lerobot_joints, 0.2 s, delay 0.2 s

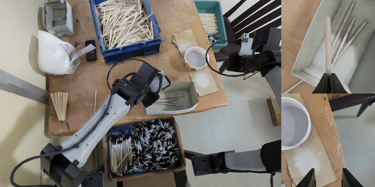R joints -15 98 86 -51 0 0, 406 -418 167, 44 -11 -89, -26 -97 -1, 32. L joints -45 119 106 -52 10 19, 334 -64 131, 17 -42 -89, -91 -41 2, 6. Camera 150 12 760, 29 -4 -96, -15 -99 0
{"right_j1.pos": -15.1, "right_j2.pos": 98.4, "right_j3.pos": 86.2, "right_j4.pos": -50.9, "right_j5.pos": -0.5, "right_j6.pos": 0.0, "right_grip.pos": 32, "left_j1.pos": -44.8, "left_j2.pos": 119.0, "left_j3.pos": 105.8, "left_j4.pos": -51.8, "left_j5.pos": 10.3, "left_j6.pos": 18.6, "left_grip.pos": 6}

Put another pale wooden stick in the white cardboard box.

{"right_j1.pos": -15.1, "right_j2.pos": 98.4, "right_j3.pos": 86.2, "right_j4.pos": -50.9, "right_j5.pos": -0.5, "right_j6.pos": 0.0, "right_grip.pos": 32, "left_j1.pos": -47.5, "left_j2.pos": 134.3, "left_j3.pos": 128.1, "left_j4.pos": -61.5, "left_j5.pos": 19.0, "left_j6.pos": 37.3, "left_grip.pos": 0}
